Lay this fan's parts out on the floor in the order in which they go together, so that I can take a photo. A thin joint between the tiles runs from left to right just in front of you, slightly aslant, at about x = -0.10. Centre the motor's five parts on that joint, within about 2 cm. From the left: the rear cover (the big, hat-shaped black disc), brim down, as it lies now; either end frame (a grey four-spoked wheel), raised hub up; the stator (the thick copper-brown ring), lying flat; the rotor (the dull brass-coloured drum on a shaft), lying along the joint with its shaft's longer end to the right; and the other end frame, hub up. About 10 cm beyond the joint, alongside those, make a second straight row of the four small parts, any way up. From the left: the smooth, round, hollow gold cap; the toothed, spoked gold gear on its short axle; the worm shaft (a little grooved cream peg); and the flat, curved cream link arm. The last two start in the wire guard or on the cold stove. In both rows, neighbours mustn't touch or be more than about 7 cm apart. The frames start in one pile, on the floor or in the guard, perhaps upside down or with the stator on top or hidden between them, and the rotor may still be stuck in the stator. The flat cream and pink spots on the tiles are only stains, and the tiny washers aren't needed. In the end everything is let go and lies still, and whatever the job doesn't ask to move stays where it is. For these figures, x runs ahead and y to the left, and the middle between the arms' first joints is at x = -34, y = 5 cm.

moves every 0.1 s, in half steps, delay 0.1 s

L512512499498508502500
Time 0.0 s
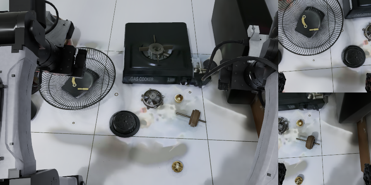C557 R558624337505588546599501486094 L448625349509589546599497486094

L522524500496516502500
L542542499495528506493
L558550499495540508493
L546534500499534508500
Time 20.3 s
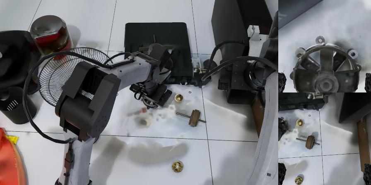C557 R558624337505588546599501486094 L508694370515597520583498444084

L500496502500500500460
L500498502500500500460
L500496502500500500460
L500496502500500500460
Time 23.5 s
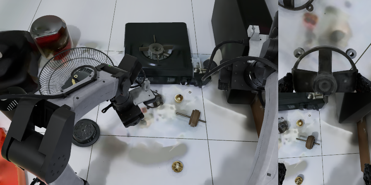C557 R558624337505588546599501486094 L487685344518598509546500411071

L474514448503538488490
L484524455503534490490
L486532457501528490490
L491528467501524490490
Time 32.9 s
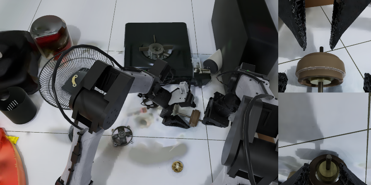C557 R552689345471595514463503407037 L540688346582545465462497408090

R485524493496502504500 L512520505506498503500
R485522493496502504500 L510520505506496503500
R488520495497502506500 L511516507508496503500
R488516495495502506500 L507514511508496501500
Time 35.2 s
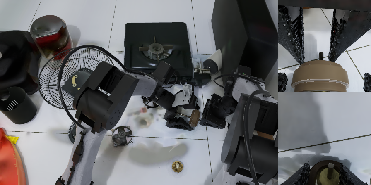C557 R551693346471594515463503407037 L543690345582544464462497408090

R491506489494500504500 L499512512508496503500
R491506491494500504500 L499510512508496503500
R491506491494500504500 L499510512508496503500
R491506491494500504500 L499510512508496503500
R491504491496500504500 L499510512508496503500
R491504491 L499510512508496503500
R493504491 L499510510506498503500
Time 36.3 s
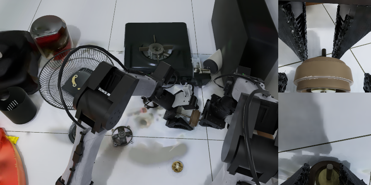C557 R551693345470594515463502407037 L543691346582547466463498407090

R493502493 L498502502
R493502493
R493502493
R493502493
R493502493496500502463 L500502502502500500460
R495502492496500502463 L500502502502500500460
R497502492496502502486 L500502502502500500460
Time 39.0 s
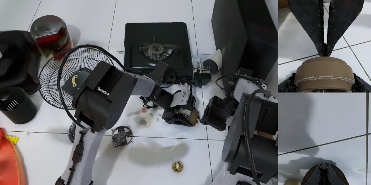C557 R551693343468594512460498409006 L541691346582546466463499407061

R532482495504496496495 L446472530
R528480500506494496495 L454472530504498500490
R522482502506492496495 L464476527508500501490
R520482502506492496495 L470480525510502501490
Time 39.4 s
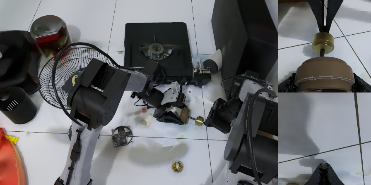C557 R554694341467594512459497409006 L534691348583544465463496407061

R518484503506492496495 L474484524510502501490
R518484503506494496495 L476486526510500501490
R518484503506494496495 L480486526508498501490
R516484503504496496495 L480484528506498502490
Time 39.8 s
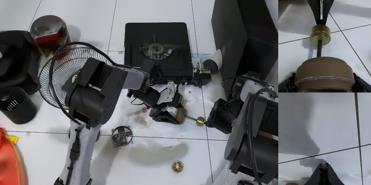C557 R555694341467594512461498408006 L531691348582545464461498408061

R516484503504496496495 L478484530506498502490
R514484503504496496495 L477484532506496502490
R514484503504496496495 L484484529506496500490
R514484503504496496495 L490484527
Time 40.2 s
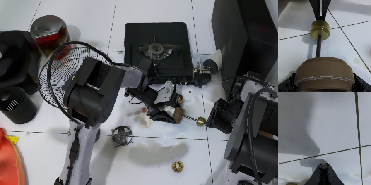C557 R555694341467594512461498408006 L529691349581547465461498408061

R514484503504496496495 L494484525
R514484503504496496495 L494484525
R514484505504498496495 L494484525
R510486505 L494484525
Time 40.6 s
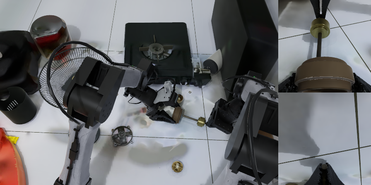C557 R556693341468594512462499408006 L528691349581547465461498408061

R506490503 L494484525
R502492502 L494484525
R502492502 L494484525
R502492502 L496484524
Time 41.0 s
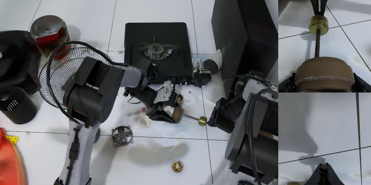C557 R556693341469594512462499407006 L528691350581547465462498408061

R502492502 L499484518
R502492502 L505484510
R502492502 L508484503502502494490
R502492502 L510484503502502494490
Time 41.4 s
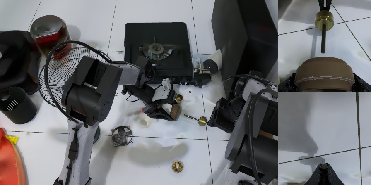C557 R556693341469594512462499407006 L526691352581549467463498407061

R502492502 L510484503502502494490
R502492504 L510484503502502494490
R502492504 L510484503502502494490
R502494504 L510484503502502494490
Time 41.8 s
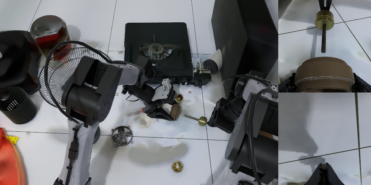C557 R557693341469594512462499407006 L526691352580549467463498407061

R502494502 L510484503502502494490
R502494502 L510484503501502492490
R500494502 L510484503501502492490
R500494502 L510484503501502492490
R500494504 L510484503501502492490
R500494502 L510484503501502492490
R500470502506494498495 L506464503502502494490
R502444502508490497495 L502444504
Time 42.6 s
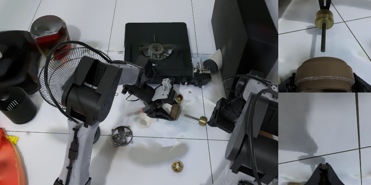C557 R557693341469594512462499407006 L526691352580550467463498407061

R502436496508476495495 L492432497499494508490
R501438488508464495495 L481426488498486522490
R498460476504456496495 L476430482497480534490
R495476468500450496495 L476438476497476540490
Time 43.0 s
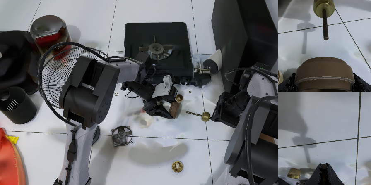C557 R558685342469594512473503404006 L525687352577555469466494406061

R495484468498446496495 L475464470492474545490
R498486472500444496495 L477486462488472549490
R498490474500444496495 L479496460488472549490
R498496474498444496495 L477496462490472549490
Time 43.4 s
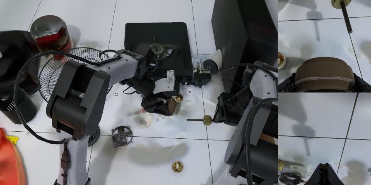C557 R558682339469595505498504400006 L521682351567570476479486403061

R498500472496444496495 L475490468494470549490
R496502474496442496495 L476488472496470548490
R496502474496442496495 L476488474496470548490
R496502474496442496495 L478484478498470548490
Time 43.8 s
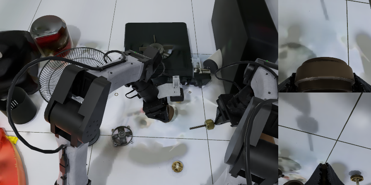C557 R559680336471596499523506403006 L518684346550584478496477403061

R494500476496442496495 L479480484500470548490
R494500474494442497495 L479476488504470548490
R496498476494440497495 L477480486502470550490
R496496474496440496495 L472486482500470552490
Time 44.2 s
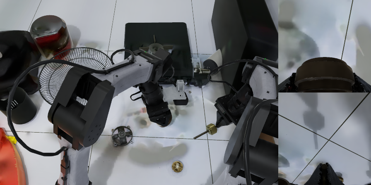C557 R559679333475596492548505412006 L515684342531593480513475404061

R498496474496440496495 L470490480498470554490
R496494472496442496495 L468500477497470556490
R496492472496442494495 L464508475495470559490
R496488472498442494495 L460508473495470559490
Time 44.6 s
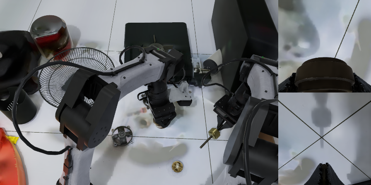C557 R559679331479597486569504428006 L514683340513597480530477407061

R498486472498440494495 L458504473497470558490
R500482470500440494495 L458502471497472560490
R499484468500442494495 L455504470497472562490
R497484468498444494495 L453508468497474562490
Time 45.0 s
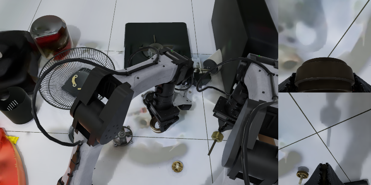C557 R559677329487598483588504452006 L511685337491597476548483414061

R495490468496452494495 L451520468497476560490
R495496468494462495495 L452524472498480554490
R496500470494472497495 L456522478500484546490
R496500472494480497495 L462516483501490536490
